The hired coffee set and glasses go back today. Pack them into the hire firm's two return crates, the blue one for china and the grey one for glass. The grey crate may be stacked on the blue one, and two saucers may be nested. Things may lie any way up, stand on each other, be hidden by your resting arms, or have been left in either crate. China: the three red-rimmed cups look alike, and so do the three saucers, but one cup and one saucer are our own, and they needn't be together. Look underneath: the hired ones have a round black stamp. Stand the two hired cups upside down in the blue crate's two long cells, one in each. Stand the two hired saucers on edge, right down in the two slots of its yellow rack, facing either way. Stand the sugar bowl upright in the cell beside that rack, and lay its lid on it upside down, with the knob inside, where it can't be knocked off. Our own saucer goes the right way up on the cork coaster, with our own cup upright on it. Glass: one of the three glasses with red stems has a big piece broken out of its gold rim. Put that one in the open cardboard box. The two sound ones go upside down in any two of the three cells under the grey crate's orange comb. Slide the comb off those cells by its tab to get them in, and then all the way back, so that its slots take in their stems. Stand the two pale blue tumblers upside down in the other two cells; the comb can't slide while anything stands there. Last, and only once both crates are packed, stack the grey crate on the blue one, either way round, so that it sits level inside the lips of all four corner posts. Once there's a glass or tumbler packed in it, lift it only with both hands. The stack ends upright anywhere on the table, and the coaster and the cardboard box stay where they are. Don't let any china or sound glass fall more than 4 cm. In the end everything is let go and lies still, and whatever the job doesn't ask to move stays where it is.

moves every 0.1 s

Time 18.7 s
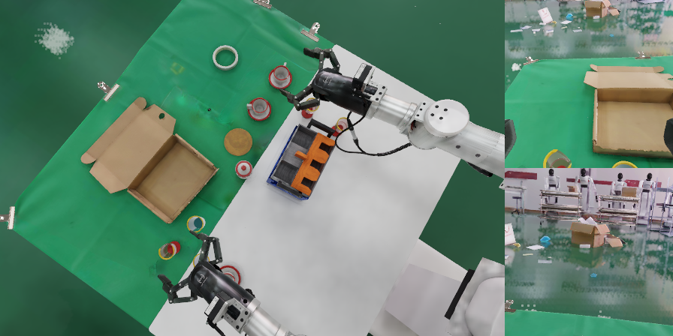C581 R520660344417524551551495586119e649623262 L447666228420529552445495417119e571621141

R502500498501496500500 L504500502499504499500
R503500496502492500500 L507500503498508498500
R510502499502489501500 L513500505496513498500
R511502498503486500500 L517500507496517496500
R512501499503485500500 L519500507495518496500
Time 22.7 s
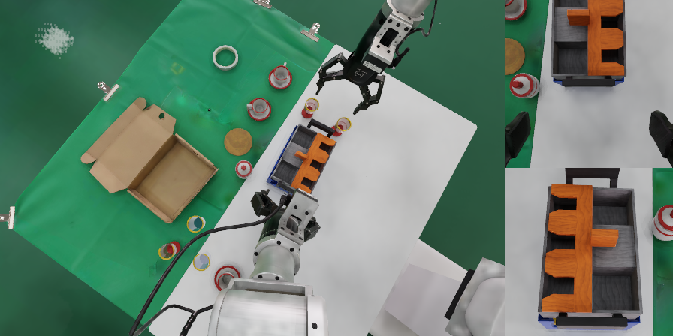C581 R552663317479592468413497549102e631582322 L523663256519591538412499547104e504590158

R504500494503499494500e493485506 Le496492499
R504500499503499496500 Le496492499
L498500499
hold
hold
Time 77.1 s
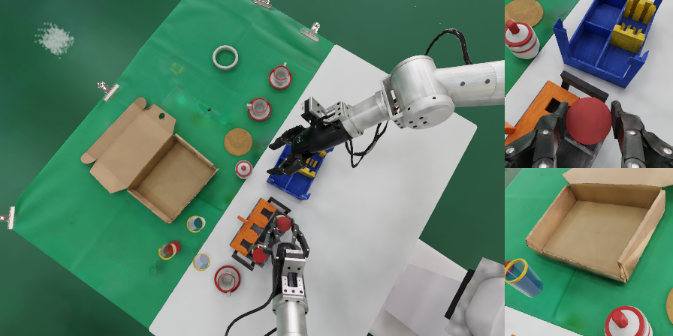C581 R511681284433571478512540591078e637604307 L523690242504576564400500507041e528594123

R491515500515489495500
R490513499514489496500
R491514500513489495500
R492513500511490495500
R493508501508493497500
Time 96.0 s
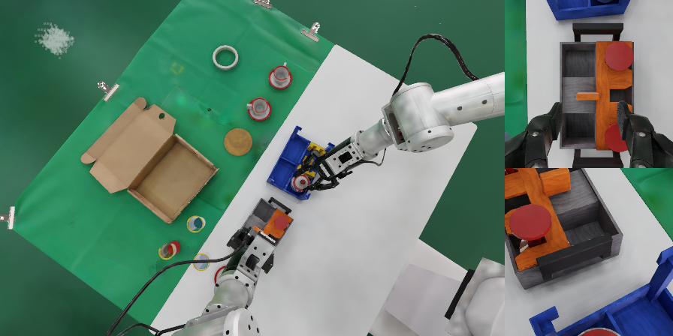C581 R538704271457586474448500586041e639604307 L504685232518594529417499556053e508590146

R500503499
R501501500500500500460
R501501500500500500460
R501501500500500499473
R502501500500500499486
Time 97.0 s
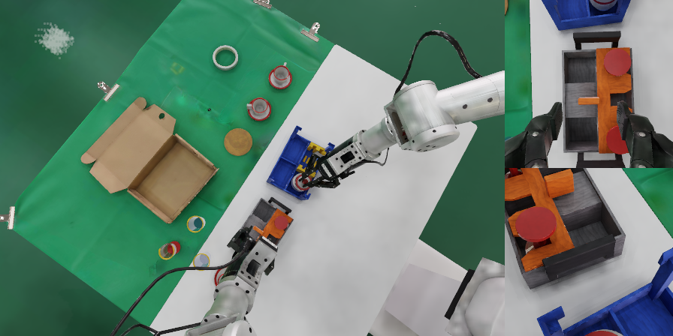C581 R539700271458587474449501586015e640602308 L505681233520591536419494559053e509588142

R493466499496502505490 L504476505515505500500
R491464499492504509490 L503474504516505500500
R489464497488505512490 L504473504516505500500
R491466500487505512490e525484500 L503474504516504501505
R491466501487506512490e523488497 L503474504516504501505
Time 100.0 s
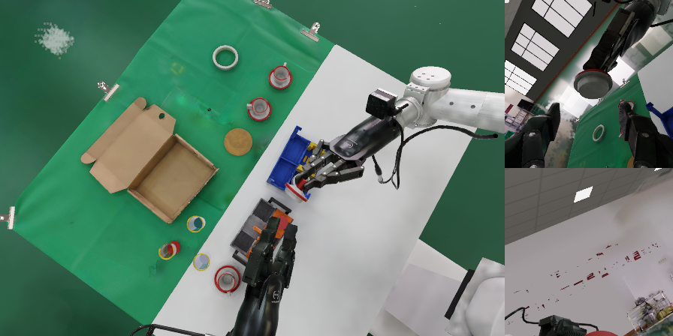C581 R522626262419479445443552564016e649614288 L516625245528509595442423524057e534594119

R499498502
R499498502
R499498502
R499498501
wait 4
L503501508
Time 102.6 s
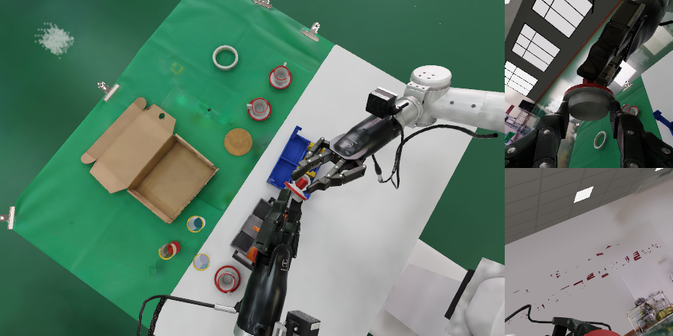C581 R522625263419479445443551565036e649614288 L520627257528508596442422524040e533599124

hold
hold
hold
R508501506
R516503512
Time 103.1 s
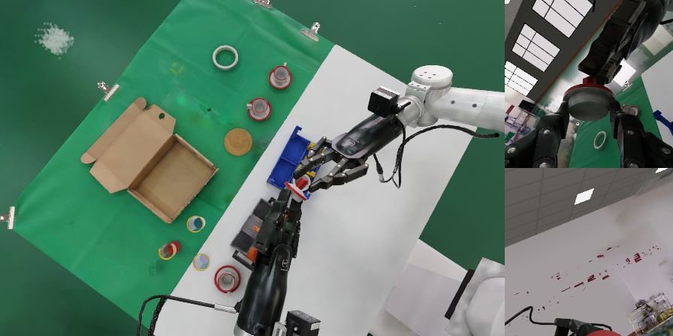C581 R523625263419478446443551564036e649614288 L520627257528508596442422524040e533599124

R522508517501500499500
R524509518501500498500
R519508520504501493500 L501504501499500504490
R513507520507501489500 L502508502498501508490
R508502518510500487500 L505513503497501513490
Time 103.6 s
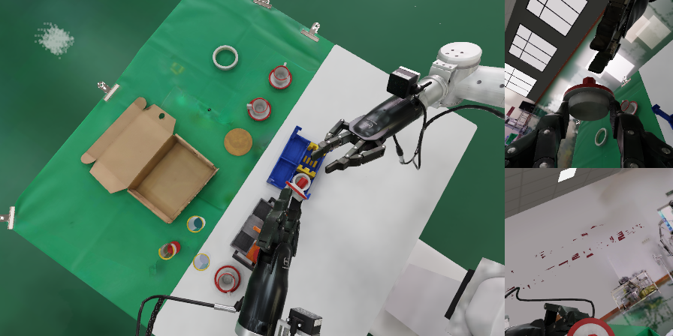C581 R533629274417492445450553569036e658604295 L520630258528513595449418526040e533599124

R504501516511500485500 L506517505497501517490
R503500514511501484500 L508518505497501518490
R503500513511501485500 L508519504496501518490
R504501511511500485500 L509519504496502518490
R503501512511499485500 L509519505496503518490
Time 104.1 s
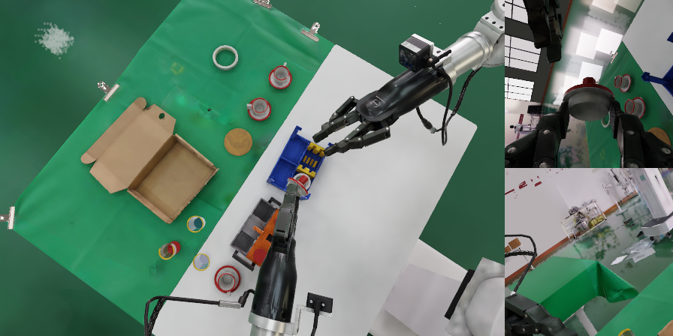C581 R534630283418526449467551579036e666582307 L523640261523528593480407532040e534597122

R502500509508499489500 L509519505496503517490
R501499507506500493500 L509517504496504518490
R502501502503500497500 L509517504495504518490
L509517505495504517490
L510517505496506517490e494500504
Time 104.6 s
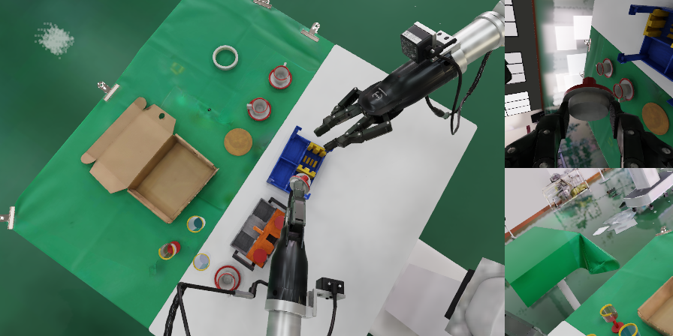C581 R534629285421537451471548583036e665572311 L526650263517542589510409540040e532595122

L509517505495506517490e494502506
L509516507495506516490
L511514508496507516490
L510515507495507516490
L511515506495508516490
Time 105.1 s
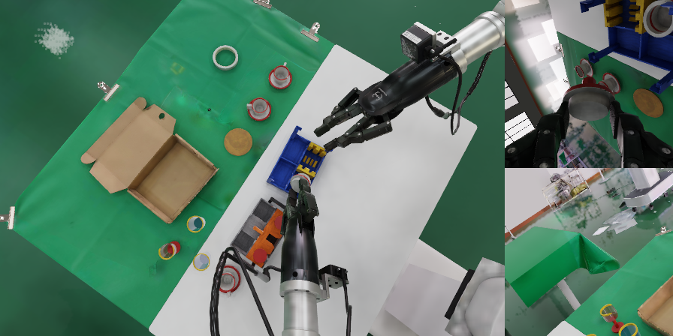C581 R534629285421537451471548583036e665572311 L529661264511556582543423547040e529598126

L511515507495509516490
L511517506494509515490
L511517507494509514490
L511517506493509514490
L510517506493509514490
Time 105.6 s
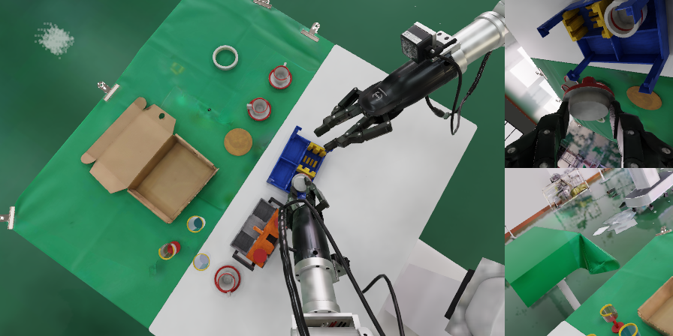C581 R534629285421537451471548583036e665572311 L532672267504569572573448545040e531608137

L511516507493510513490
L511518506493511513490
L509518506493511513490
L509520504492511513490
L509519505491511513490
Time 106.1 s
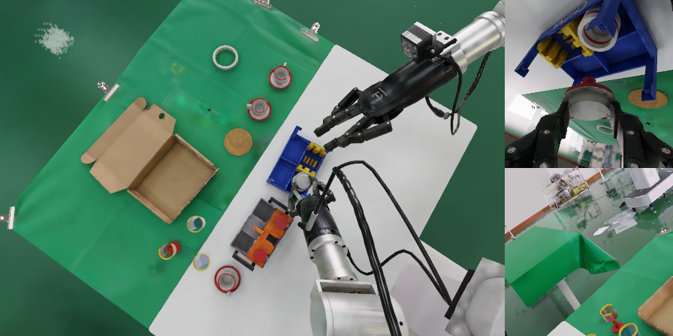C581 R534629285421537451471548583036e665572311 L536682269498579561590475535040e532615150

L510520505491511512490
L509519506491512512490
L507520503492510510490
L505517503495508508490
L504516501495506506490
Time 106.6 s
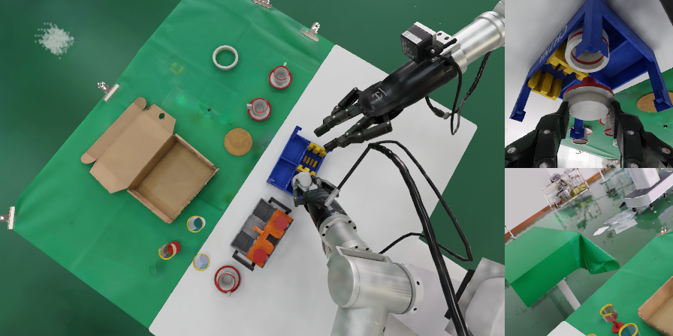C581 R534629285421537451471548583036e665572311 L538690271493585552598495521040e532619162

L503511500497504503490
L501508501
L500509499e508504499
L500509498499500501490e509505499
L501508499
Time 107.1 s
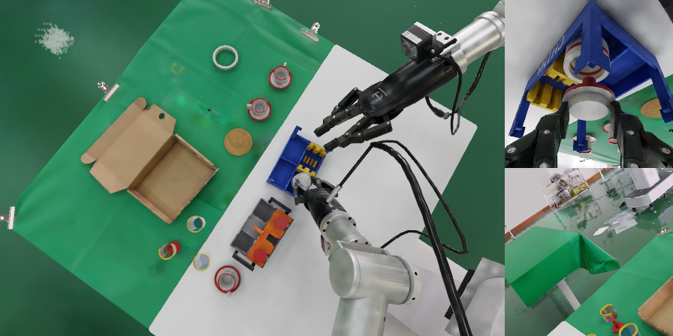C581 R534629285421537451471548583036e665572311 L539695271492586550598499518040e535620164

L500508500
L501509499
L501506499
L502502499
hold
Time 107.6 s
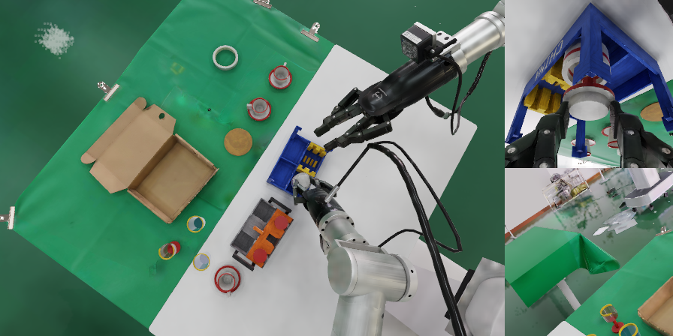C581 R534629285421537451471548583036e665572311 L539697271492586550598499518040e535620164

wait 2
L502505499499501500490
L502510499
L501513499
L500512499
L500510499
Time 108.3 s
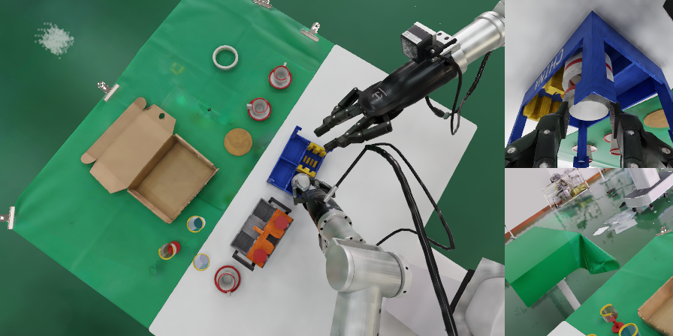C581 R534629285421537451471548583036e665572311 L539702271492587549598499517040e536621164

L500507499e507503501
L501507499e508504501
L500507500
L499508500
L499506500
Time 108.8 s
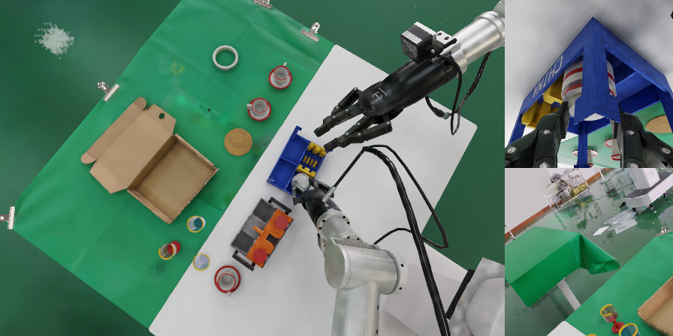C581 R534629285421537451471548583036e665572311 L540705271492587549598499517040e538622163

L499504499
hold
hold
hold
L500501499499500500515
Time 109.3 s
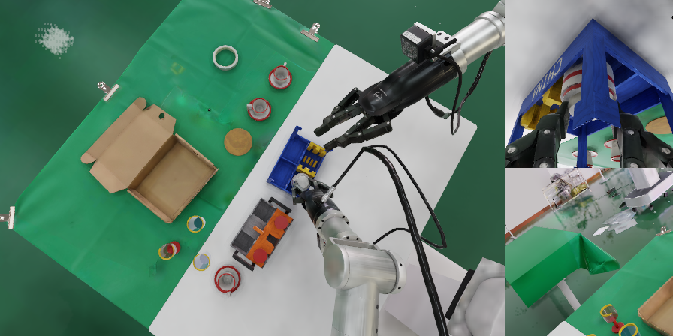C581 R534629285421537451471548583036e665572311 L540706271492587549598499517041e539622163

L500500500499500500515
L500500500499500500512
L499500500500500500505
hold
hold
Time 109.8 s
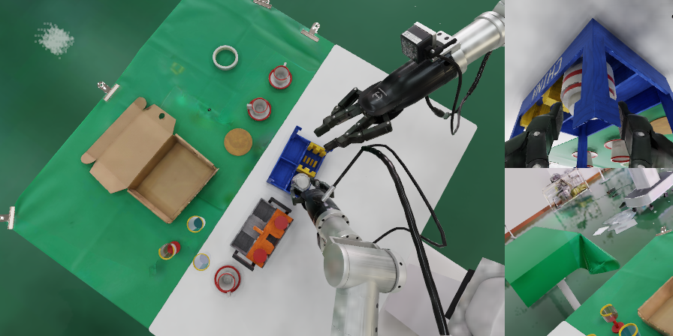C581 R534629285421537451471548583036e665572311 L540706271492587549598499517052e538622164

hold
L500490499
L500480500
L494474500
L489474496501499501500
L478482489501497502500
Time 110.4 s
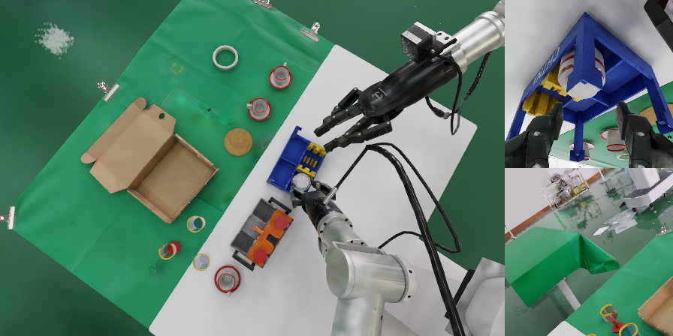C581 R534629285421537451471548583036e665572311 L538698269492587548598500518052e536621163

L473490485502496501500
L474496484502496501500
L475497484501496500507
L473497482501496500507
L466496481502496502505
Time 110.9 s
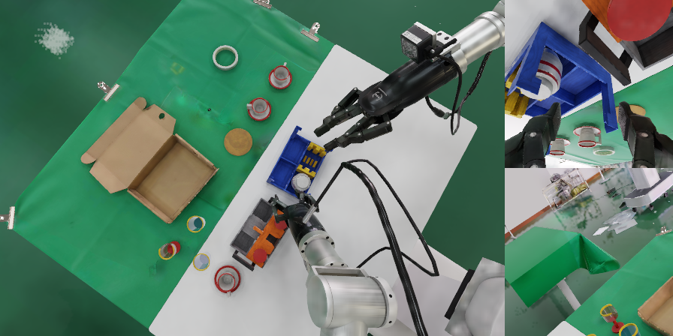C581 R534629285421537451471548583036e665572311 L523695260487586550597500525057e531615151

L469496481502496501505
L470497480501495501500
L468496480501495501500
L470496480502496501500
L467496480502496502500
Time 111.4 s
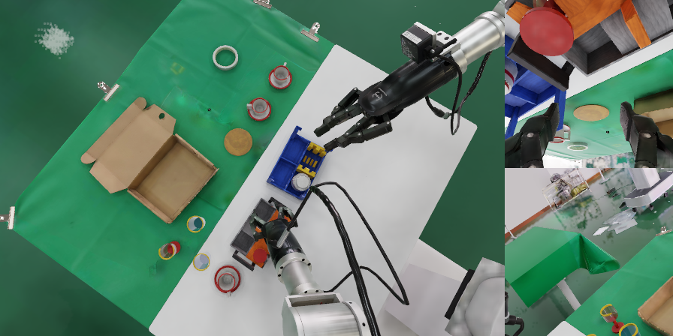C581 R534629285421537451471548583036e665572311 L508693250482584551595501532059e528608140

L470498479501496501500
L468498479501495501506
L468497479501495501506
L468498479501496501505
L468498479501496501500
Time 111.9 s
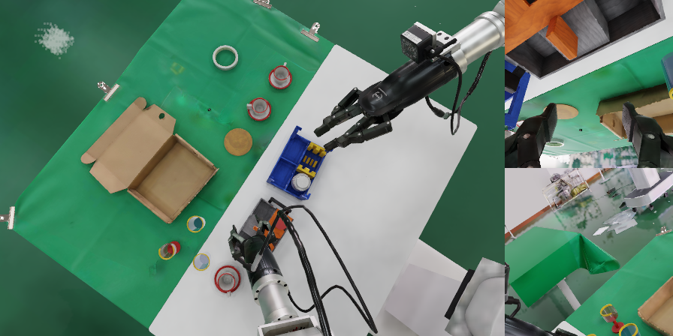C581 R534629285421537451471548583036e665572311 L493692239478583551592501539064e525600132

L467497479501495501500
L467496480502496501500
L466496479502496502500
L465497477501495502500
L468498479501496501500
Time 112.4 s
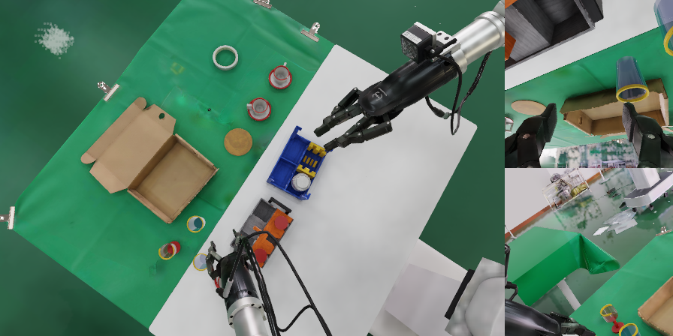C581 R534629285421537451471548583036e665572311 L477691229473581552589500546064e523592126

L467497479502496501500
L467497478502495501500
L467498477501495502500
L468497479501496502505
L468497479501496501505
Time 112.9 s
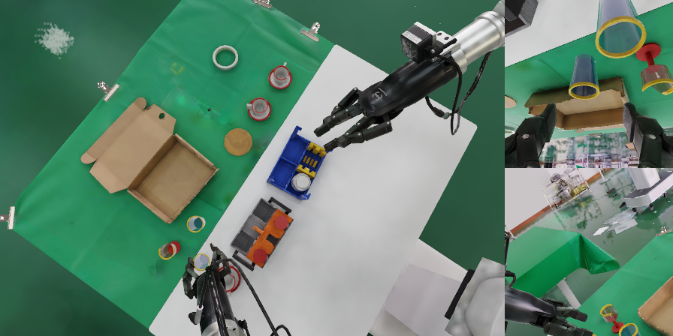C581 R534629285421537451471548583036e665572311 L462689219468579552585500552066e522585123

L467497478501496501500
L479498486501497501500
L481499487501497501500
L482499488
L478498485500497501500
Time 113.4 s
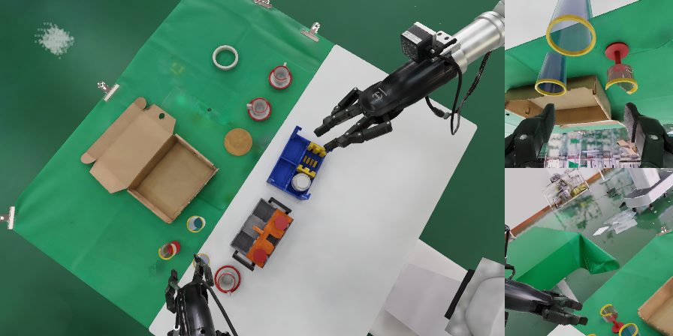C581 R534629285421537451471548583036e665572311 L452689213466578553583499555067e520582122

L482498488500497501500
L487498492501498501500
L490498494
L492499495
L493499495
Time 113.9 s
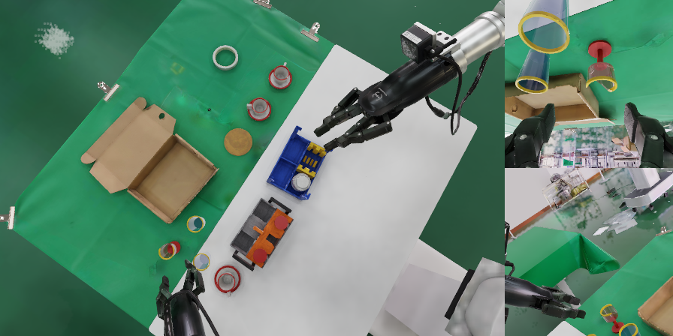C581 R534629285421537451471548583036e665572311 L446688208464577552582499558067e520582122

L492499495500498500500
L493499497
L494499498
L494499498
L495499498
